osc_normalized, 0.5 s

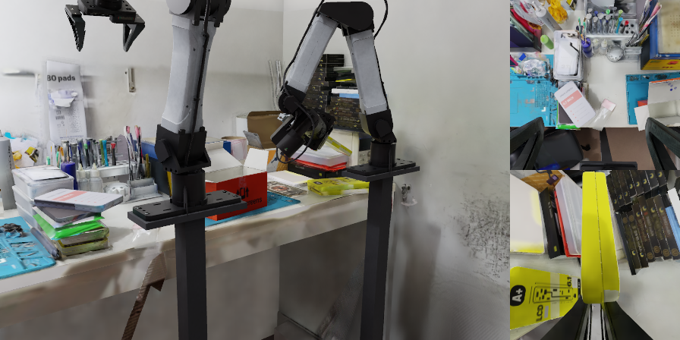R 196 -254 173, 53 -78 -33, -20 -50 84, 12. L 274 326 410, 46 1 -89, 1 -100 0, 98. Camera -758 692 375, 78 -58 -22, -60 -80 0

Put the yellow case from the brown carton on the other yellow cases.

[-0.147, -0.030, -0.352, -0.266, 0.103, -0.020, 1.00, 0.000, 0.000, 0.000, 0.000, 0.000, 0.000, -1.00]
